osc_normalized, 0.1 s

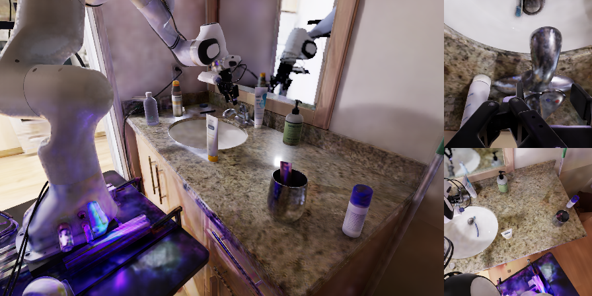R 707 106 118, 33 -8 -94, 23 97 0, 55. Camera -87 -572 387, 66 61 -44, 68 -73 1

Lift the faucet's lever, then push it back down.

[0.001, 0.000, -0.002, 0.000, 0.000, 0.000, -0.23]
